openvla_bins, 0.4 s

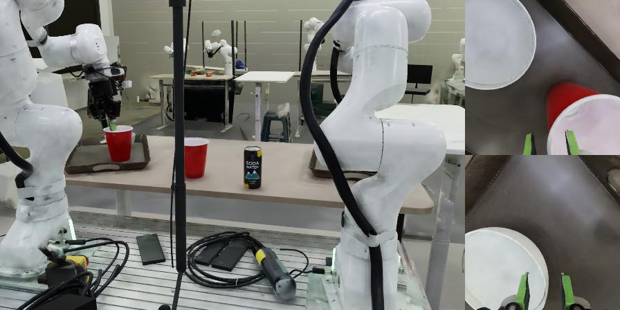R 438 -49 1489, -20 97 14, 82 9 56, 32. L -435 -98 1464, 14 97 21, 87 -2 -49, 31. Camera 429, 0 -96 -28

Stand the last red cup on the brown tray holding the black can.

96 88 107 128 128 128 97 124 102 123 128 128 128 90
